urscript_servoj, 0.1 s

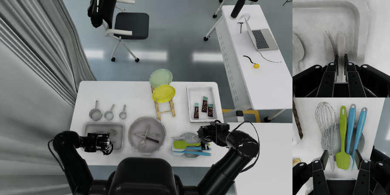R joints 107 -39 -67 94 -126 4 27, 289 -341 158, 0 0 -100, -100 -4 0, 60. L joints -71 34 34 -95 -47 36 1, 258 275 26, 11 6 -99, -99 0 -11, 12. Camera 75 -9 1268, 41 2 -91, 4 -100 -1
servoj([1.8762, -0.6751, -1.1659, 1.6339, -2.1989, 0.0769, 0.4721]) # right
rq_move(81) # right
servoj([-1.2339, 0.5915, 0.5985, -1.6513, -0.8147, 0.6273, 0.0141]) # left
rq_move(220) # left

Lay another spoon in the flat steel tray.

rq_move(80) # right
servoj([-1.2531, 0.5798, 0.6317, -1.6462, -0.8424, 0.6007, 0.0041]) # left
rq_move(180) # left
